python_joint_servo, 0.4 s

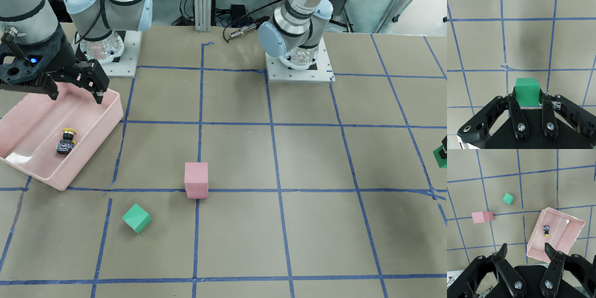R joints 90 -91 91 -89 -90 4, 482 -241 323, -4 1 -100, -8 -100 0, 87. L joints -52 -104 -92 -73 90 37, 539 622 214, 0 0 -100, 1 -100 0, 48. Camera 865 17 797, -49 6 -87, 2 100 6
right.servo_j([1.566, -1.586, 1.594, -1.557, -1.569, 0.071])
right.gripper.move(0.087)
left.servo_j([-0.912, -1.814, -1.608, -1.278, 1.566, 0.653])
left.gripper.move(0.048)

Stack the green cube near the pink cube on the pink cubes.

left.servo_j([-1.212, -1.873, -1.567, -1.264, 1.568, 0.354])
left.gripper.move(0.009)
